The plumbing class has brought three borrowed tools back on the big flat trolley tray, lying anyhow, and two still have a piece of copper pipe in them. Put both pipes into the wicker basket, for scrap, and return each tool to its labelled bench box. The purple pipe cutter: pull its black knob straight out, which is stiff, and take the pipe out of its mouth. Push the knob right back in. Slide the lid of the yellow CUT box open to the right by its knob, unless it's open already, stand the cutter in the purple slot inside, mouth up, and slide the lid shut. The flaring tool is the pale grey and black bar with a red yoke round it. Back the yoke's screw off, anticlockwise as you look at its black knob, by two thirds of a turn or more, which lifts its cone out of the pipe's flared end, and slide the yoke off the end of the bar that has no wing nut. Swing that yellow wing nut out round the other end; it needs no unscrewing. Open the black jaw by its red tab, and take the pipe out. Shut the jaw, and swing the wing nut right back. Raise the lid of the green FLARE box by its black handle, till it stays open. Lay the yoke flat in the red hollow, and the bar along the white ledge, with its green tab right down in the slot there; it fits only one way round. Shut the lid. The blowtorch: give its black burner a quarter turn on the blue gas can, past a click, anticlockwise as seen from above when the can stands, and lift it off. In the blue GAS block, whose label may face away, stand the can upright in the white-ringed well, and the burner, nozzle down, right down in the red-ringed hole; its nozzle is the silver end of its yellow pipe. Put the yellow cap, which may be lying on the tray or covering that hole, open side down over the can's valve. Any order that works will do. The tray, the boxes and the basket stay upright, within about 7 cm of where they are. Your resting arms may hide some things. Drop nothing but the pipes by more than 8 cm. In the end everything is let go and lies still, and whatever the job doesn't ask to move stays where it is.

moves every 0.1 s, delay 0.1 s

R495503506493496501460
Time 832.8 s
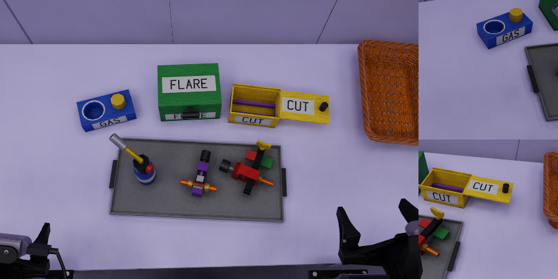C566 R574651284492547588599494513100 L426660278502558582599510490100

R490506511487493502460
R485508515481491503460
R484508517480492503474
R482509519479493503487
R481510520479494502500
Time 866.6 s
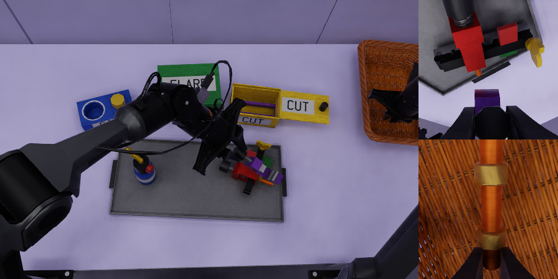C566 R622708354505599514592501460012 L523682319555583489550478584022

R502504504
R501501504
R500498503
R500496503
R499495502
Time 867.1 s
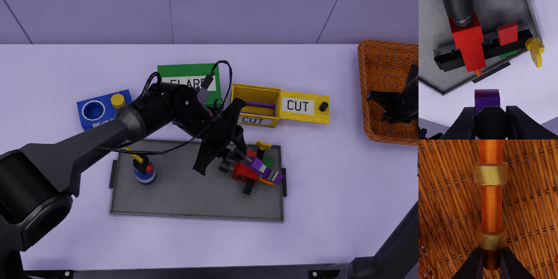C566 R623710355505599513592500462012 L523682319555583489550478584022

R499495502
R499496501
R500497501
R500498501
hold
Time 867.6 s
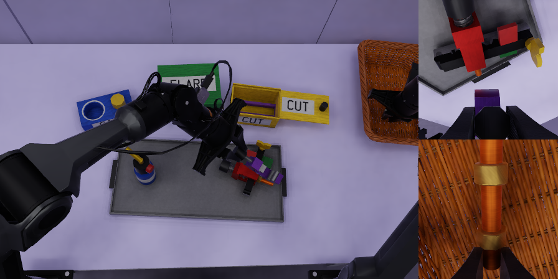C566 R623709355504599513592502461012 L523682319555583489550478584022

hold
hold
hold
R500499500500500500528
R500499500500500500528
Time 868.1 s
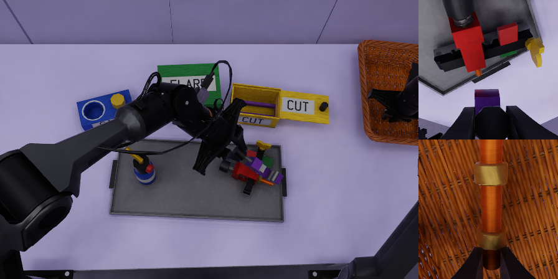C566 R623709355503599513592502461015 L523682319555583489550478584022

R500500500500500500521
hold
hold
hold
hold
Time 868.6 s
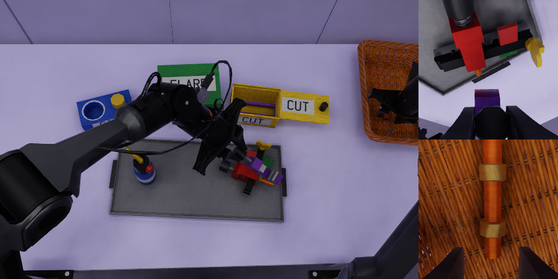C566 R623709356504599513592502461039 L523682319555583489550478584022

R499485499500499500500
R499469499501498500500
R495454498504491499500
R491446495506484499500
R484448492507479498500
R478453488507477498500
